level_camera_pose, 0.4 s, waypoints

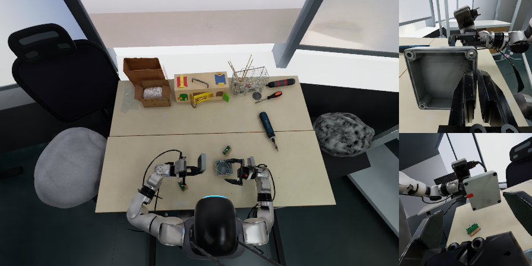R 116 877 215, -96 -26 7, 5 7 100, 80. L -1 874 211, 100 6 1, 1 -5 -100, 5. Camera 1040, -1 91 41, 100 1 0
R529719304404474507505507600080 L500719303600506501501495400005

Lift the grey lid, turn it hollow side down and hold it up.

R522716305406465501500501600080 L508707297594466500500500400000
